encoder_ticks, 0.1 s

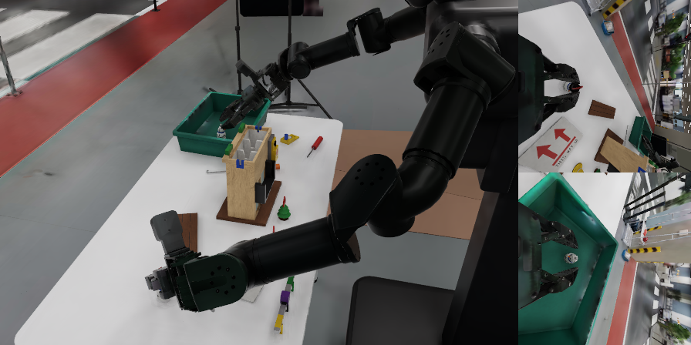R joints -54 -44 67 -53 -59 15 18, 664 -340 63, 69 33 -64, 42 -91 0, 50. L joints -39 58 -51 -55 44 0 -48, 551 407 76, 54 -57 -62, -72 -70 1, 20. Camera 152 1109 837, 21 -82 -54, -97 -25 0
1431,1549,2810,1440,1376,2218,2254,50,1603,2713,1463,1417,2546,2043,1501,20

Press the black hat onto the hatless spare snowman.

1431,1549,2810,1440,1376,2218,2254,50,1603,2703,1461,1433,2541,2034,1497,10
